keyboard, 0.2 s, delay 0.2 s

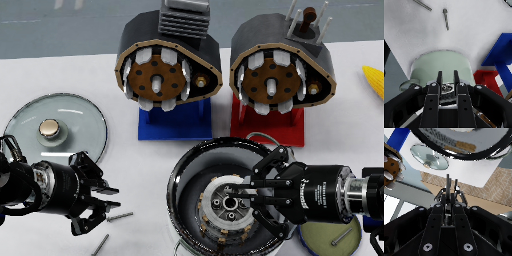R 70 630 223, -78 58 23, -3 33 -94, 10. L -140 741 249, 51 85 17, -13 -12 98, 21. Camera 902, 0 89 46, 100 0 0

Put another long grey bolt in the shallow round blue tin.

R> d17 f3 w1 i2 e2 l4 x10 L> a2 f10 w2 k1 q1 j3
